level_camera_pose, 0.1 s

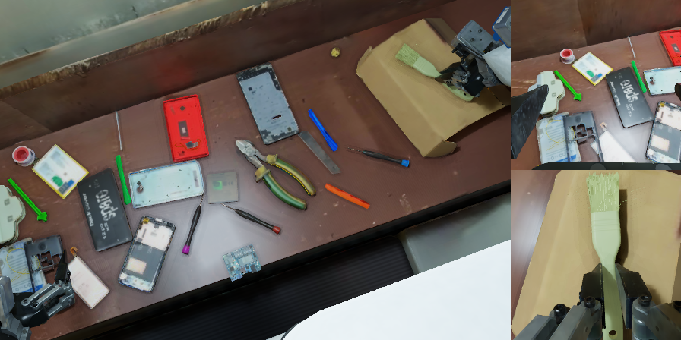R 324 957 401, -35 90 27, 61 1 79, 12. L -314 822 82, -5 58 81, 100 -1 7, 101. Camera 1029, 0 97 24, 100 0 0
R581739350465590527561501579012 L421705271495558581600499507101

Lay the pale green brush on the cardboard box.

R581741351465590527561500579000
